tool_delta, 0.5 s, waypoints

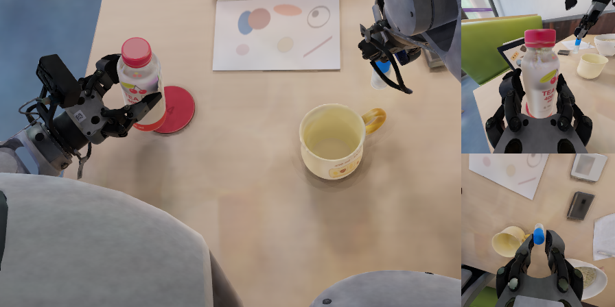R 113 720 471, -12 94 32, 94 0 35, 23. L -238 719 454, 79 -4 61, 61 9 -79, 65. Camera 867, -13 90 41, 99 14 0

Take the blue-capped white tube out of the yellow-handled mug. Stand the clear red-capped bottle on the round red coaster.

R501511524497500509477 L498486513502513494475
